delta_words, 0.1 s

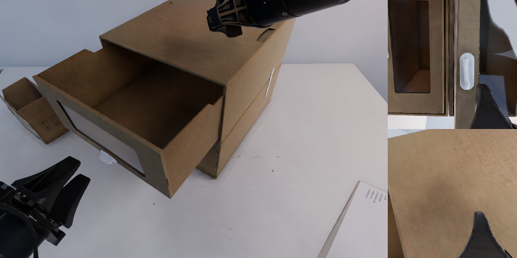R 46 145 354, -48 52 71, 83 0 56, 40. L -180 288 163, 43 5 90, 5 -100 3, 39. Camera 485, -1 76 66, 100 2 0

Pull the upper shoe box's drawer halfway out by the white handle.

done
